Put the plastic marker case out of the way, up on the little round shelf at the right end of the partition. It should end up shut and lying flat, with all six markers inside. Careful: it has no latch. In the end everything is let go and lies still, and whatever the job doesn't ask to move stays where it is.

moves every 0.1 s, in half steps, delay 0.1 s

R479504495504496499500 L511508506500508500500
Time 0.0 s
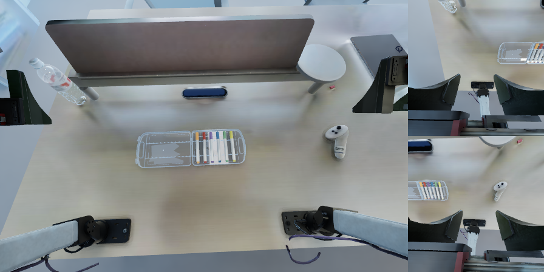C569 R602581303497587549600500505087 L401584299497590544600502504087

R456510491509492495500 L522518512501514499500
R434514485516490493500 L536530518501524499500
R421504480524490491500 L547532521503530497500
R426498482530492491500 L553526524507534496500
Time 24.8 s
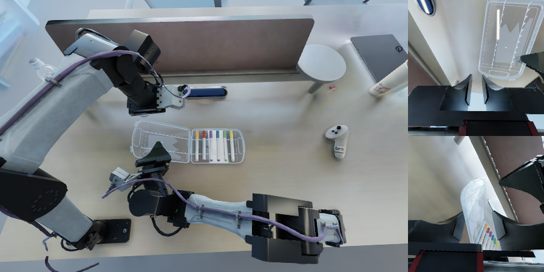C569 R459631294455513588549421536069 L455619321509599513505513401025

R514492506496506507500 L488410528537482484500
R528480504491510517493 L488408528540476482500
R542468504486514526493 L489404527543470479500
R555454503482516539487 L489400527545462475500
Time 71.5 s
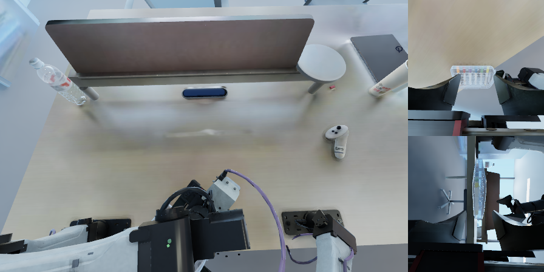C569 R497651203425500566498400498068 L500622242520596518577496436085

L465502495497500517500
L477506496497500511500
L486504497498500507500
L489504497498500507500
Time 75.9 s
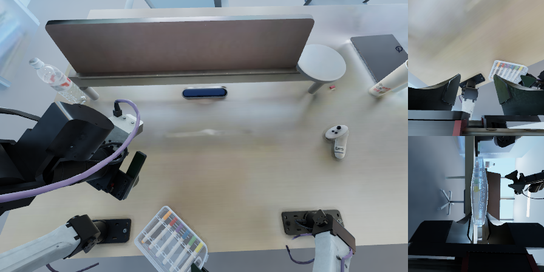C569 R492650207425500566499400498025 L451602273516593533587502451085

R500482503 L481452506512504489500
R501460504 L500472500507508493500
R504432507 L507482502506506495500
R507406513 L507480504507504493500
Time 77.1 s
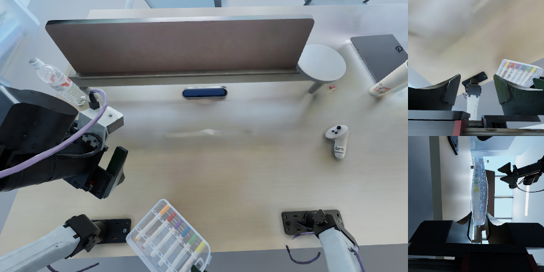C569 R494629212427499568500400499025 L446597273518592534587501450085

R509488513 L508480509510500493500
R508504512 L508480509510500493500
R508514512 L507484507509500495500
R508518512 L507490507506500495500
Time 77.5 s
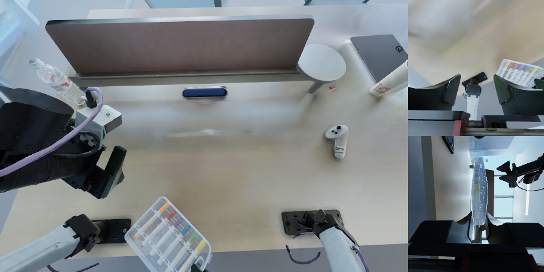C569 R494627214427499568500400499025 L446596273519592535587501450085

R508522512 L505496509
R508526512 L505498509
R510526510 L507498507
R508526509 L507498507
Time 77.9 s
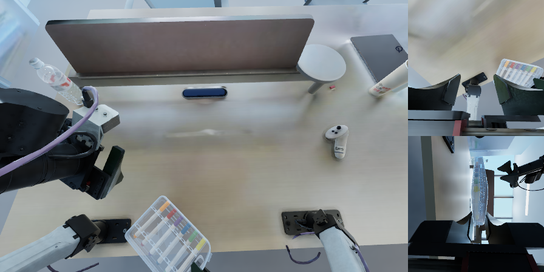C569 R494627214427499568500400499025 L446595273520591536587501450085

R510522507 L507498507
R510520507 L507498507
R510520507 L507498507
R510520507 L507498507
R510520507 L507498507
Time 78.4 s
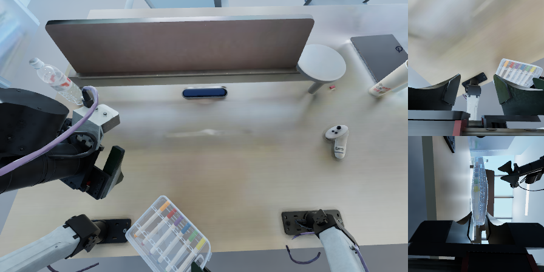C569 R494628214427499568500400499025 L446595273520591536587501450085

R510520507 L504498504
R510520507 L503498503
R508516506
R504508504
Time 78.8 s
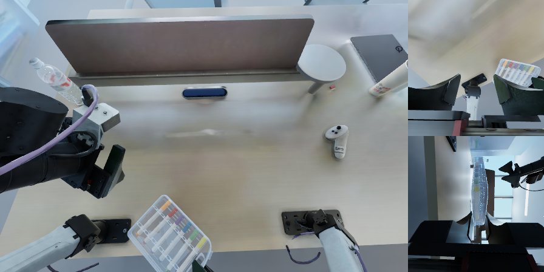C569 R494629215427499568499400498025 L447595274521590537587500450085

hold
hold
hold
hold
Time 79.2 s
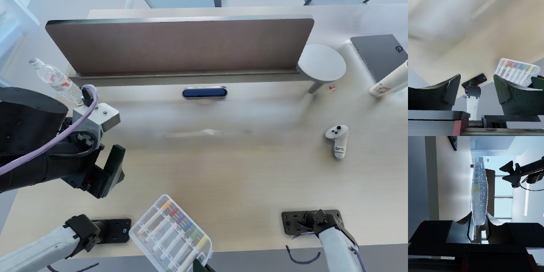C569 R495630215427499568499400498025 L447595274521590537587500450085

R508496529500508500490
R514490556500516500490
R521484579500522500490
R528472586497524503490
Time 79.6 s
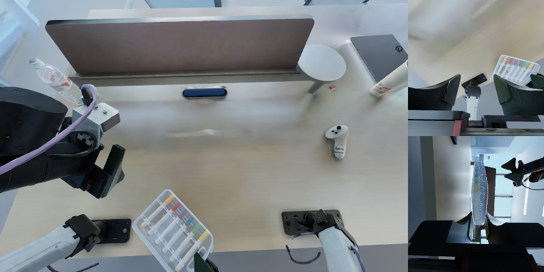C569 R496631220429500571496400496025 L447595274521590537587500450085

R531460583496524507490
R522454553494518511490
R524454555493520512490
R532456560494522511490
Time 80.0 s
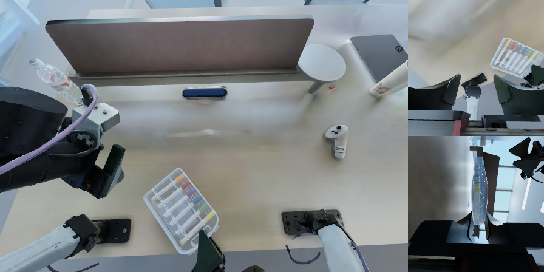C569 R499630233437500578494400495025 L447595274521590537587500450085

R543454578495526510490
R535458563494524511490
R539458559495524510490
R543458561495524510490
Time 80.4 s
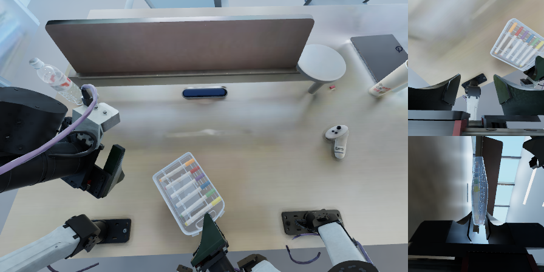C569 R503628244445500583494400496025 L447595274521590537587500450085

R553458574497528508490
R545462559497526508490
R548464557497526508490
R550462557497524508490
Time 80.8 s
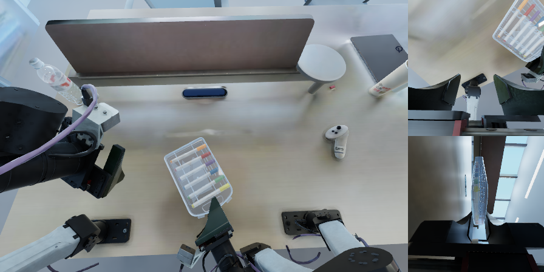C569 R509625255454500589494400497025 L447595274521590537587500450085

R560458567497528508490
R549464555497524508490
R552468553497524506490
R556472551497524503490
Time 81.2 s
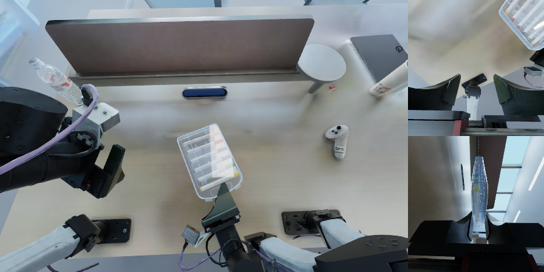C569 R515621264464499593497400498025 L447595274521590537587500450085

R567470560500526503490
R554474548498522504490
R555476544500522503490
R558470544500522506490
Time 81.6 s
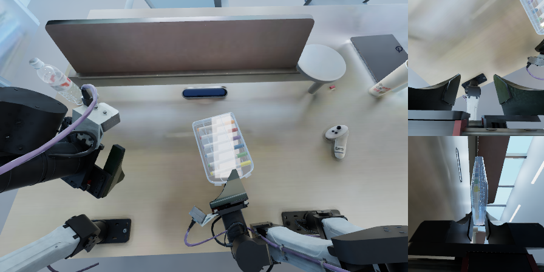C569 R523619273474500596496400499025 L447595274521590537587500450085

R569466553500524506490
R558472544498520504490
R555470539500518503490
R558472539500518500490
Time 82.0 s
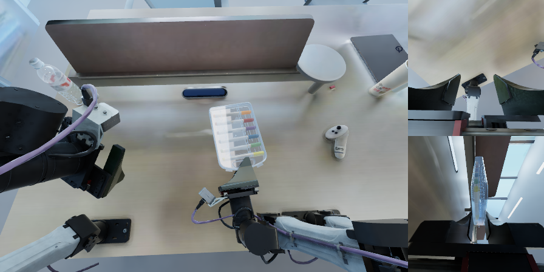C569 R533615282486499599498400499025 L447595274521590537587500450085

R569474548500522500490
R555476539500516500490
R553476533499514499490
R556476533499512496490
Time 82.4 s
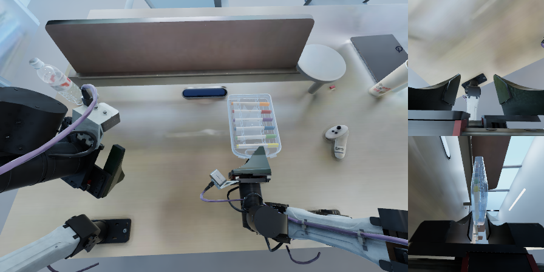C569 R543613289499499600500400499025 L447595274521590537587500450085

R568474540500516497490
R556480533499514499490
R553482530499512499490
R556480530499510499490
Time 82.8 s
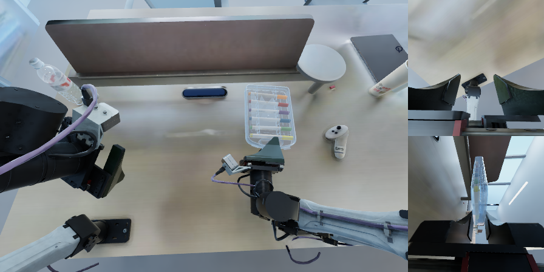C569 R553610295509499600499400499025 L447595274521590537587500450085

R571478535500512500490
R557482526500510500490
R553480524499508499490
R554480526499508499490
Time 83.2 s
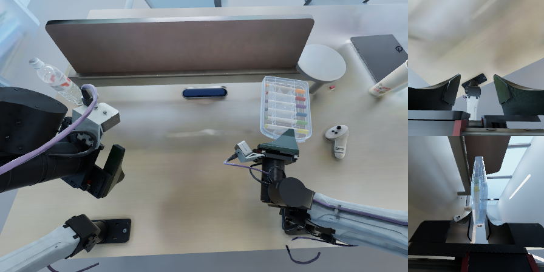C569 R564607300518499598500400499025 L447595274521590537587500450085

R571476529500512500490
R556482522500510500490
R552484520499506499490
R556482524499504499490
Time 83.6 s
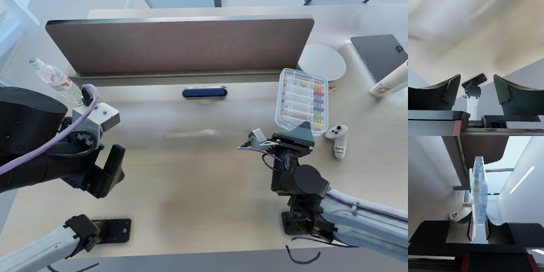C569 R575604304527498596500400498025 L447595274521590537587500450085

R573476528500508500490
R555480520
R547484521500500500490
R550484527500500500490
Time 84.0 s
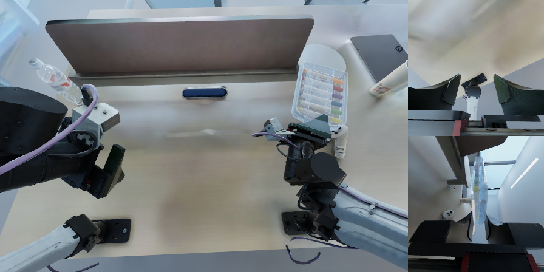C569 R586601308534498594500400498025 L447595274521590537587500450085

R564476533503500503490
R550478524
R540474534506492503490
R537472545508490503490
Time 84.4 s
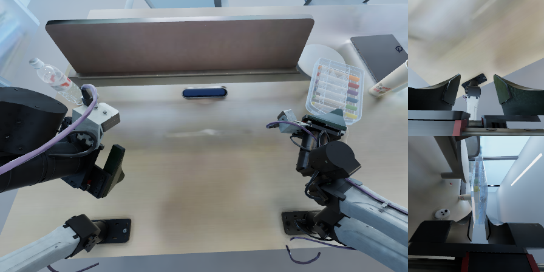C569 R597601312539499592498400500025 L447595274521590537587500450085

R548468557510488505490
R531466548510490505490
R516454561515482505490
R509444577520478506490
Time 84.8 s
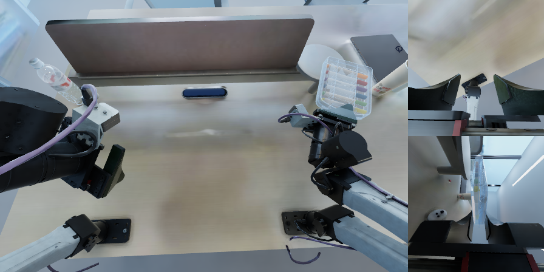C569 R608603318540502592497400503025 L447595274521590537587500450085

R517440591521474505490
R510432570525480506490
R497424576531476507490
R492420585532476505490
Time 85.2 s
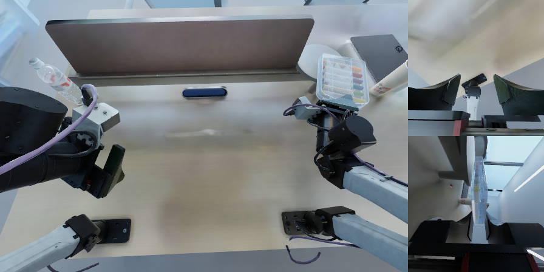C569 R613606328534506594497400508025 L447595274521590537587500450085

R491420593531476504490
R497432590531478504490
R493442586532476502490
R492448576531478504490
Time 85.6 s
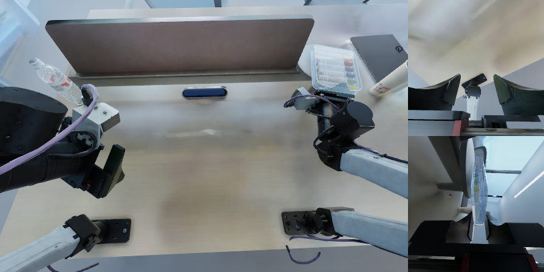C569 R614608341524507597498400508025 L447595274521590537587500450085

R490456553532482502490
R488462534530484502490
R488464522527486502490
R490468515521490502490
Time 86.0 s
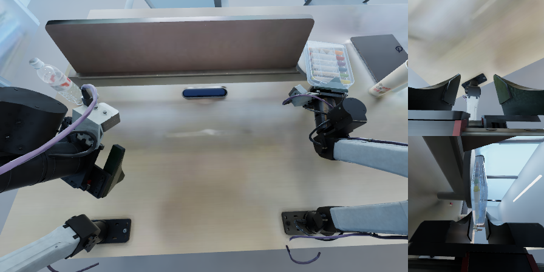C569 R614611348517503598498400503025 L447595274521590537587500450085

R490474510516494502490
R493478507513496502490
R494476505511496503490
R493482504508496503490
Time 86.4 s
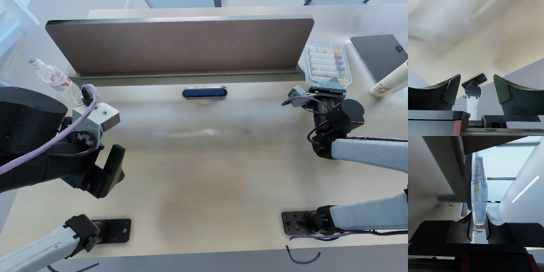C569 R613612349515501599498400502025 L447595274521590537587500450085

R493488504506496503490
R496494504
R496500504503498503490
R496502504500498503490
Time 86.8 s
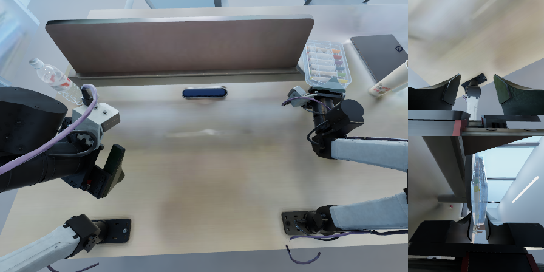C569 R613612349515501599498400501025 L447595274521590537587500450085

R494500503
R494502503
R494500503
R496500504
R496500504
R494500503
R494500503
R496500504
R496500504
R496500504
R494500503
R496500504
R496500504
R494500503500498503536
R494500503500498503536
R496500504500498503531
